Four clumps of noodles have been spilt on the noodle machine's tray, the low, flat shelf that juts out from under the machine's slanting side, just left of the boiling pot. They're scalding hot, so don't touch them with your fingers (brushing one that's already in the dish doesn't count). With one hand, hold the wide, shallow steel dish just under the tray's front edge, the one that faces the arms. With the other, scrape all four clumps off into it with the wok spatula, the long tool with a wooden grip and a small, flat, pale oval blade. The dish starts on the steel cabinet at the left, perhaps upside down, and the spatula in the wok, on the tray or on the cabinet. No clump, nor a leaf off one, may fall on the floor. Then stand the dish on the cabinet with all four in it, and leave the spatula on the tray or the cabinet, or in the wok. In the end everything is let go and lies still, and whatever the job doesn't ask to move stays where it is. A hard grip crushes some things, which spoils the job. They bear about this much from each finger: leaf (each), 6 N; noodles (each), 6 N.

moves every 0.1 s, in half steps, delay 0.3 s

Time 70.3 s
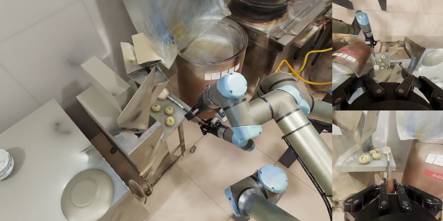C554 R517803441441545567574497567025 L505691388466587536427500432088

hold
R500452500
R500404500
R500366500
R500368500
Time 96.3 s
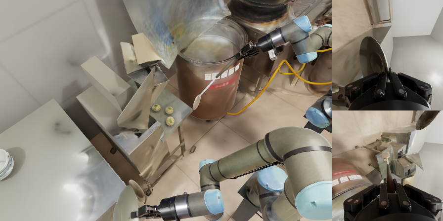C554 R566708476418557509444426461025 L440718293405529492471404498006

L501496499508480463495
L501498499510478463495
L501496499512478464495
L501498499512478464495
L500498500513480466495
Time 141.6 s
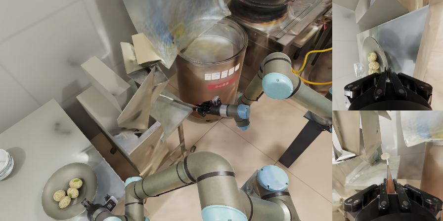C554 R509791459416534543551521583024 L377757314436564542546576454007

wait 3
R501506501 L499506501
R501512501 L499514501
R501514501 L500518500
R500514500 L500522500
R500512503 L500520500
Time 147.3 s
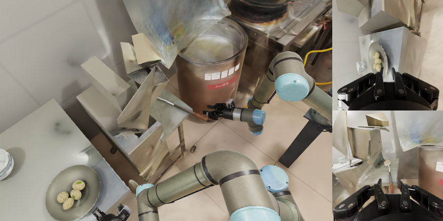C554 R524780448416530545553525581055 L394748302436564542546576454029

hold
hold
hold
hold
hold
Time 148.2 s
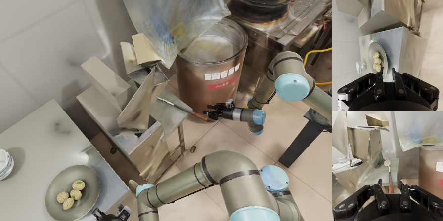C554 R524780448416530545553525581055 L394748302436564542546576454029

done
